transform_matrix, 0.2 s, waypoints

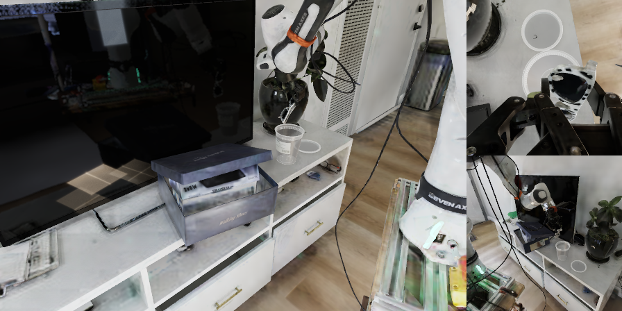R 480 -358 275, -12 -45 -88, -87 48 -13, 43. Camera 124 688 686, 43 -74 -51, -86 -50 0
matrix: -0.484 -0.867 -0.121 0.480 -0.750 0.482 -0.452 -0.358 0.450 -0.128 -0.884 0.275; gripper: 0.043

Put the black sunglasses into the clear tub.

matrix: -0.277 -0.941 -0.192 0.487 -0.752 0.337 -0.566 -0.396 0.598 -0.012 -0.802 0.256; gripper: 0.003
